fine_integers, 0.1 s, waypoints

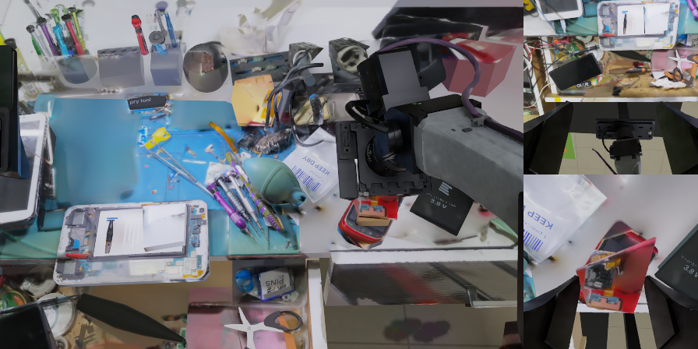R 398 -142 55, 44 2 -90, 4 -100 0, 67. L 268 273 323, 47 1 -88, 0 -100 -1, 87. Camera -5 -1 721, 54 3 -84, 0 -100 -3
39835,-14249,5545,-30528,-625,-7089,6688,26846,27286,32347,-30431,-31,-7560,8700

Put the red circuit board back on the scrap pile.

39900,-16212,9104,-30690,783,-7262,4818,26831,27281,32349,-30433,-26,-7556,8700
